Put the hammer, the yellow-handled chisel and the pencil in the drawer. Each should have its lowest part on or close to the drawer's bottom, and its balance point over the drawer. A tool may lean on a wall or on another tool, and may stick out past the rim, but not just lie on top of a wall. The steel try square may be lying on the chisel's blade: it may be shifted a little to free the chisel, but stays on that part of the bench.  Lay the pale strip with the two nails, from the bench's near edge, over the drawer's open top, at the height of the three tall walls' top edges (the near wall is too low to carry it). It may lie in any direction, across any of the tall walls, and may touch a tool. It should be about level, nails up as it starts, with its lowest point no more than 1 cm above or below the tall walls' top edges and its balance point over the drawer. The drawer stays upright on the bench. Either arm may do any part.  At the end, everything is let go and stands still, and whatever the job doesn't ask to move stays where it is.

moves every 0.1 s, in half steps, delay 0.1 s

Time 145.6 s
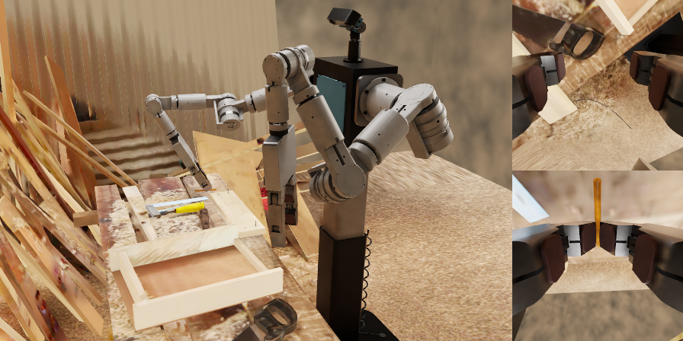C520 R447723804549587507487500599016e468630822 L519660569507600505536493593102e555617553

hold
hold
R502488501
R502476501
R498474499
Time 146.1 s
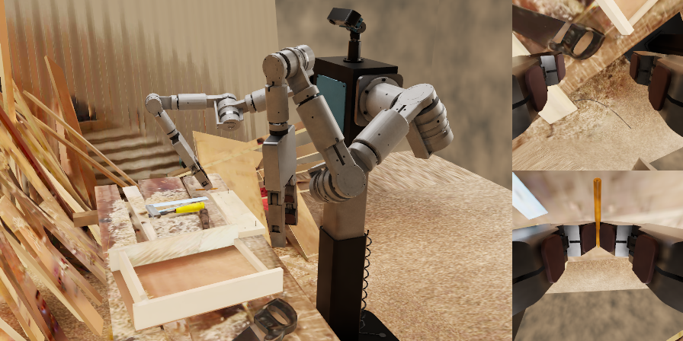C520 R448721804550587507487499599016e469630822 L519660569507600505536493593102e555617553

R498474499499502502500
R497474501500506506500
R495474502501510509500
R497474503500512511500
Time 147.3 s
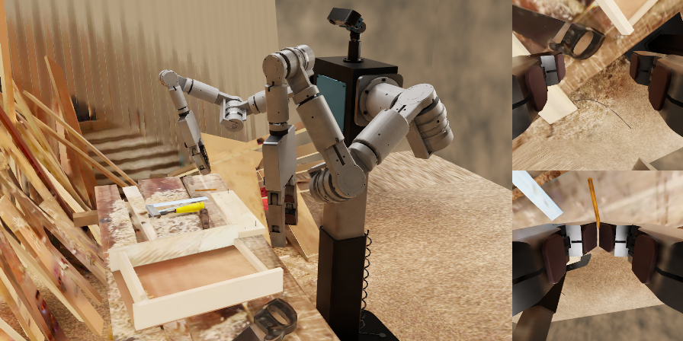C520 R445704804531595498510498599016e476637836 L519660569507600505536493593102e555617553

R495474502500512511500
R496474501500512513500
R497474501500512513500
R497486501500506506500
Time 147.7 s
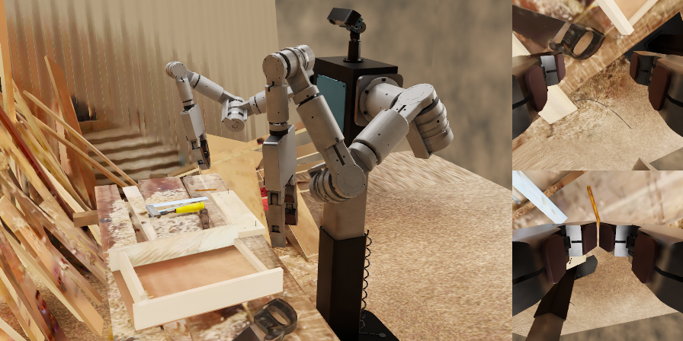C520 R445698805522597496520500598016e477638839 L519660569507600505536493593102e555617553

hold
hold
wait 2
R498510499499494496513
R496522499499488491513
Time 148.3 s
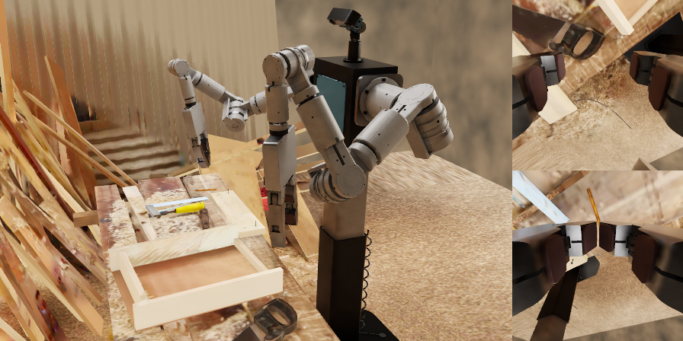C520 R444697805521598495520500598021e478638839 L519660569507600505536493593102e555617553

R496526499500486489518
R496524499501486492517
R499514497501492496500
R499512497500494494515
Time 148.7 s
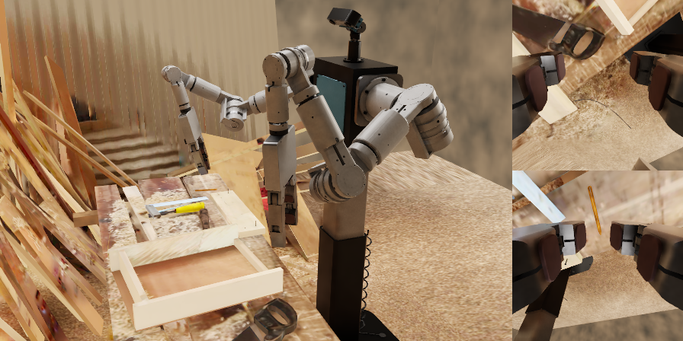C520 R443702805527596498511499599044e476636837 L519660569507600505536493593102e555617553

R496516499498490493516
R496514499500492494500
R498514499500494494515
R497514497499492496516
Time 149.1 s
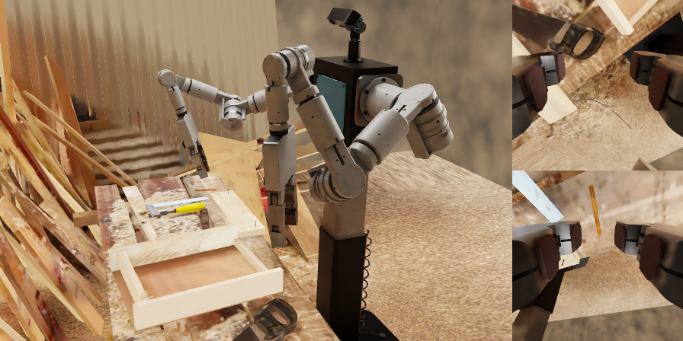C520 R443705804532595499505499600063e474635835 L519660569507600505536493593102e555617553

R496514499499492496500
R498510499499494496500
R499510497501494496516
R499510497501494496517e492498480
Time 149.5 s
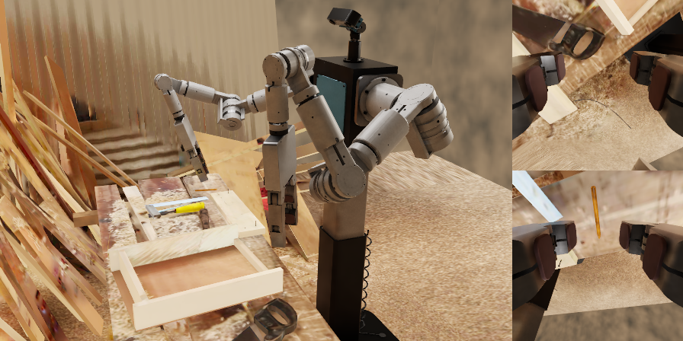C520 R442708804535594501499500600077e473634832 L519660569507600505536493593102e555617553

R498508499499496496500
R499508497499496496500
R498506499
R499506497501496498500
